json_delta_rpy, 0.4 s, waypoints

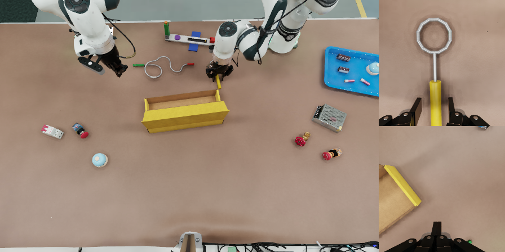R 340 -281 243, 0 1 -100, -47 -88 -1, 1. L 227 161 18, -1 0 -100, -15 99 0, 42. Camera 875 20 1044, -35 -1 -94, 0 100 -1

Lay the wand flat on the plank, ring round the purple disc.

{"right": {"rotation": {"roll": -0.3, "pitch": 0.0, "yaw": 0.7}, "grip": 0.00}, "left": {"position": {"x": -0.1, "y": 1.2, "z": -0.8}, "rotation": {"roll": -0.3, "pitch": -0.8, "yaw": 0.0}, "grip": 0.46}}
